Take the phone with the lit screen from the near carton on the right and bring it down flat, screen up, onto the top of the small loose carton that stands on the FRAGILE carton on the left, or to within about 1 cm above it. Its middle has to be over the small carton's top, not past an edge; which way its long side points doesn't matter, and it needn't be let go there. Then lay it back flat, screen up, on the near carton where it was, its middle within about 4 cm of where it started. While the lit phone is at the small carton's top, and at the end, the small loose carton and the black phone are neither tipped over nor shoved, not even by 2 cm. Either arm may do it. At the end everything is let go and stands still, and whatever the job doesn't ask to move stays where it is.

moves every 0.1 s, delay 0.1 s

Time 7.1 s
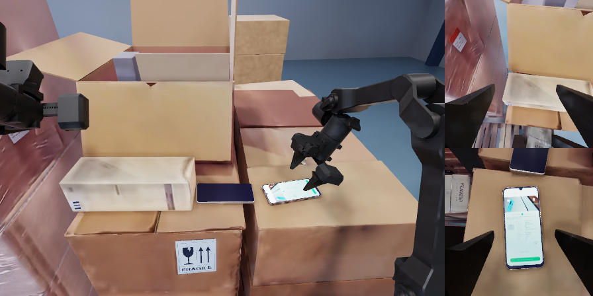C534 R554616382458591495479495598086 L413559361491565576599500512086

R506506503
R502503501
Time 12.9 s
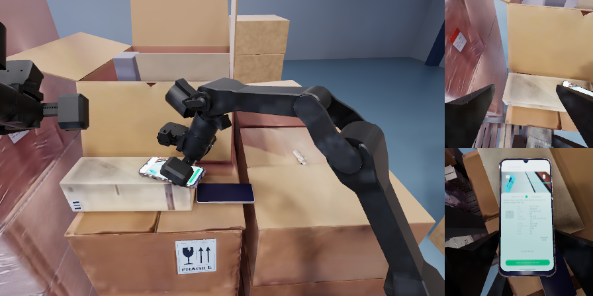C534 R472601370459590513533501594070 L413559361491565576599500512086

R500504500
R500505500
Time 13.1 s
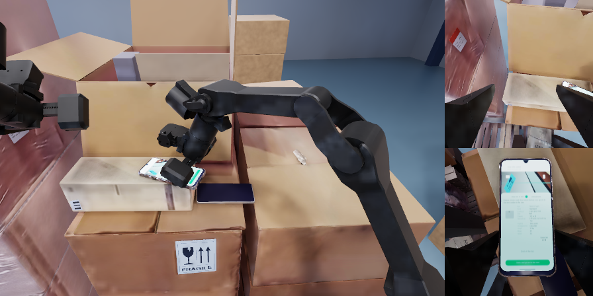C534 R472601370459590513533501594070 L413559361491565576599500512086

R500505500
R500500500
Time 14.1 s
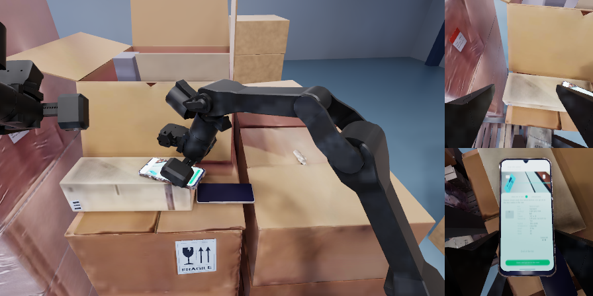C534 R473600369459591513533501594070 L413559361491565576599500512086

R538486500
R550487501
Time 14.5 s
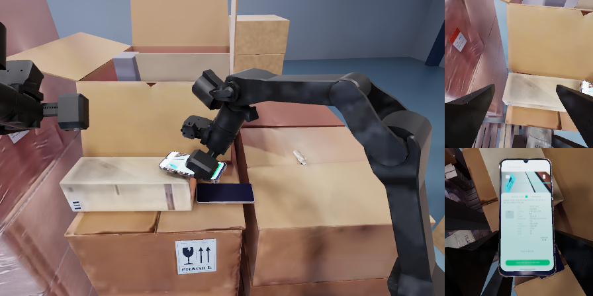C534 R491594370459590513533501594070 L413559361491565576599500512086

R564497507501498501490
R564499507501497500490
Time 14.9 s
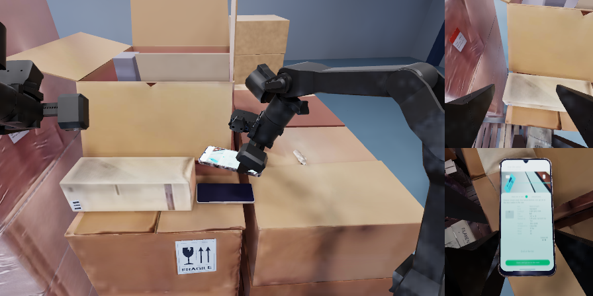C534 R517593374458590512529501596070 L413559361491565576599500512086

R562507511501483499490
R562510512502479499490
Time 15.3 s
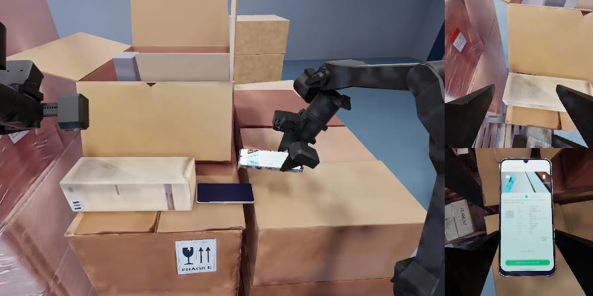C534 R542597379457590502503500600070 L413559361491565576599500512086

R556526514503473498490
R553533514503472499490
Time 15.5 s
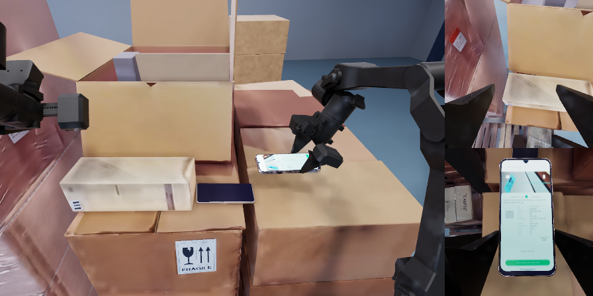C534 R554602381458591495483498599070 L413559361491565576599500512086

R542541511502476499490
R534546509501480499490
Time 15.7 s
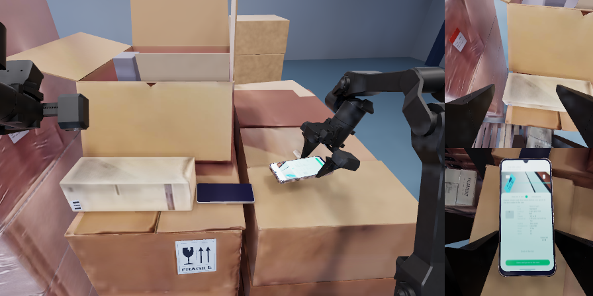C534 R563610384460591489466496594070 L413559361491565576599500512086

R518541506501488500490
R510534504501495500490
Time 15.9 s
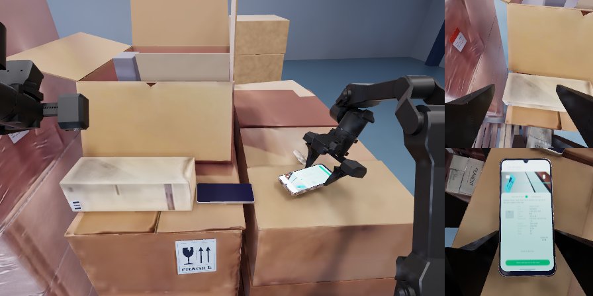C534 R568619385461591486457495590070 L413559361491565576599500512086

R502522501
R501514500
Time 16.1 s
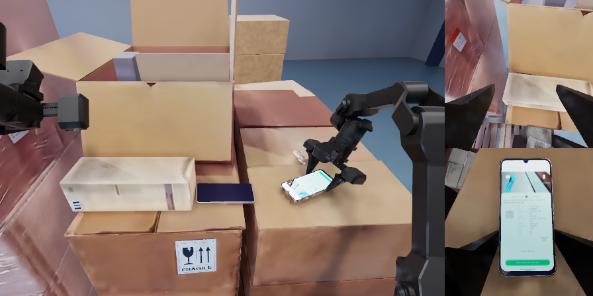C534 R568624386461591486456495590070 L413559361491565576599500512086

R500508500
R500507500
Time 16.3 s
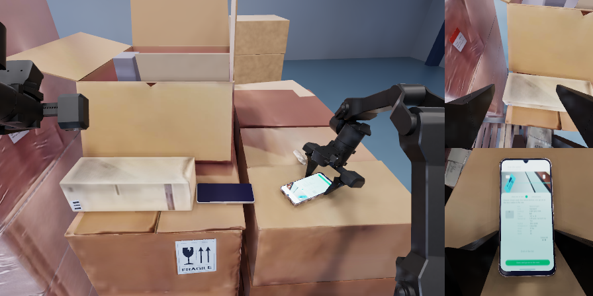C534 R568626385461591486456495590070 L413559361491565576599500512086

R500503500
hold
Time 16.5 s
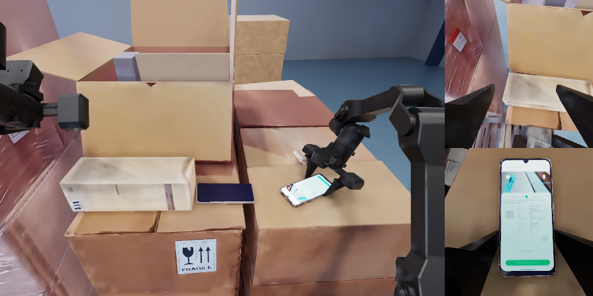C534 R568627385461591487456495590070 L413559361491565576599500512086

hold
hold
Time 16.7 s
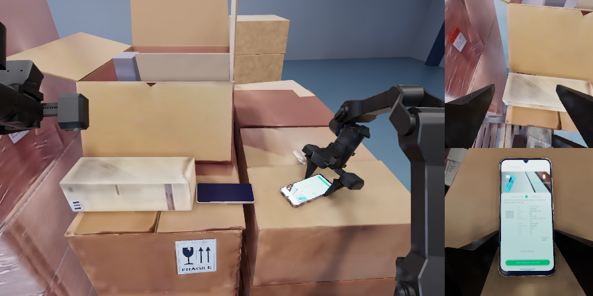C534 R568627385461591487456495590070 L413559361491565576599500512086

R500500499500499500517
R500500499500499500517
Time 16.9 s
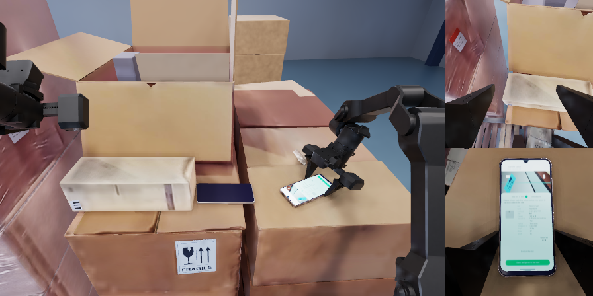C534 R568627385461591486456495590071 L413559361491565576599500512086

R499498500500500500516
R500497500
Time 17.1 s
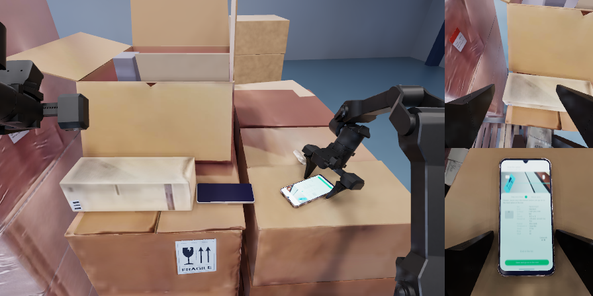C534 R568627385461591486456495589088 L413559361491565576599500512086

R500491500
R500485499
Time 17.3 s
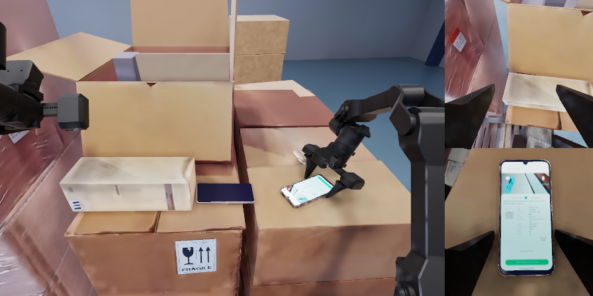C534 R568625385461591486456495590085 L413559361491565576599500512086

R501473497500504499500
R502464495500508499500
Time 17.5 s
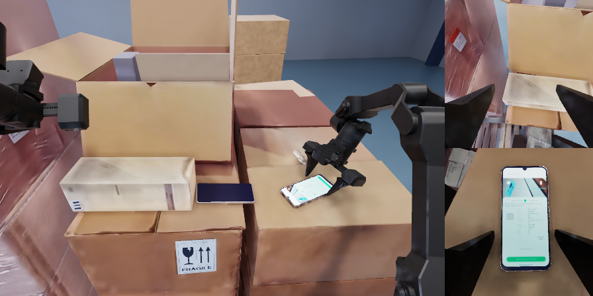C534 R568621385461591487457495590085 L413559361491565576599500512086

R502460492501514498500
R502462490502518497500
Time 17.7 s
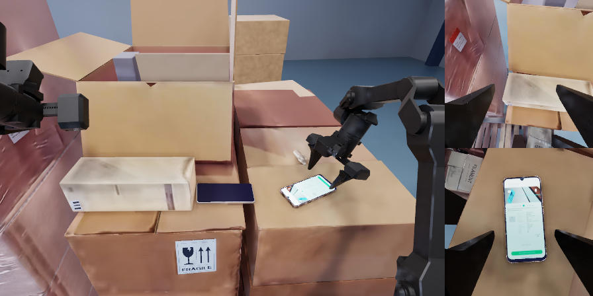C534 R569612383461592490465495594085 L413559361491565576599500512086

R502473491501513497500
R502483493500506499500
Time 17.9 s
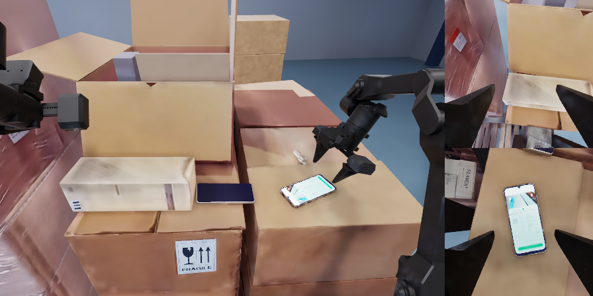C534 R569606382463593496477495597085 L413559361491565576599500512086

R502494496
R500497499
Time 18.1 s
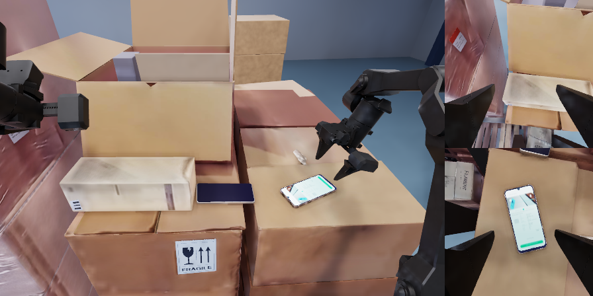C534 R569605381463593496477496597085 L413559361491565576599500512086

hold
hold
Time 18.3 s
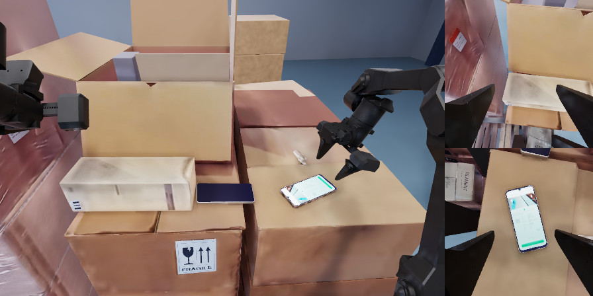C534 R569604380463593495477496597085 L413559361491565576599500512086

hold
hold
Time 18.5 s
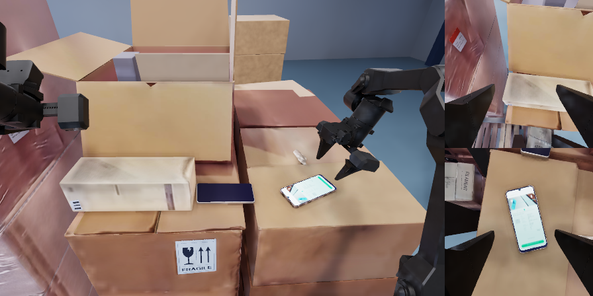C534 R569604380463593495477496597085 L413559361491565576599500512086

hold
hold
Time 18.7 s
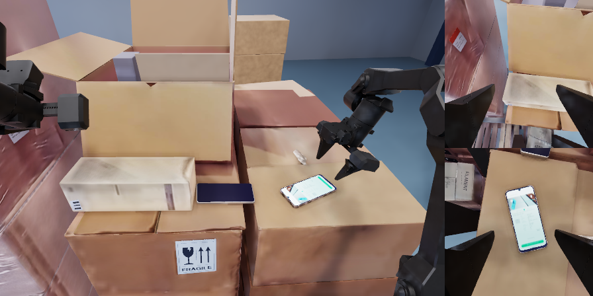C534 R569604380463593496477496597085 L413559361491565576599500512086

hold
hold
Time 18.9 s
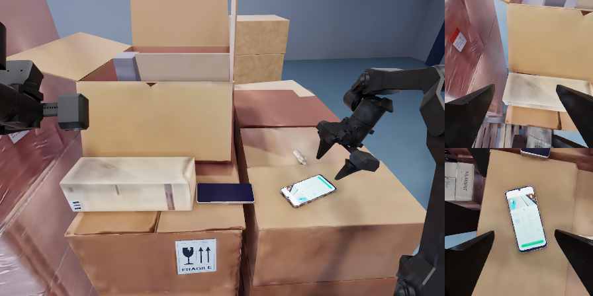C534 R569604380463593496477495597085 L413559361491565576599500512086

hold
hold
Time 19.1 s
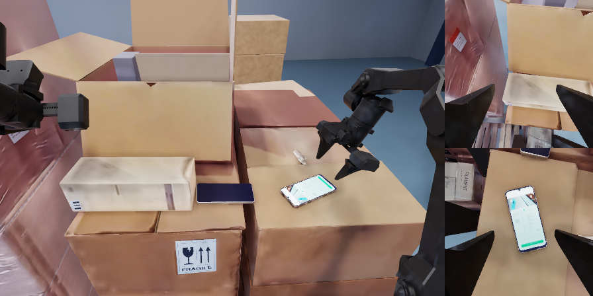C534 R569604381463593496477495597085 L413559361491565576599500512086

hold
hold
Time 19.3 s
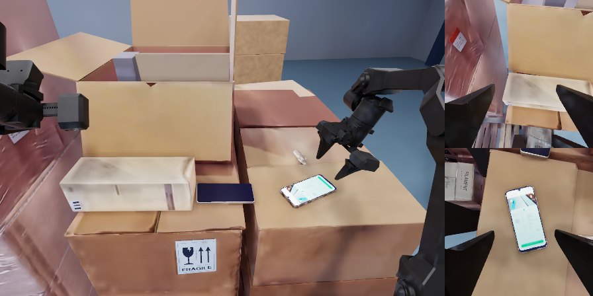C534 R569604381463593496477495597085 L413559361491565576599500512086

done
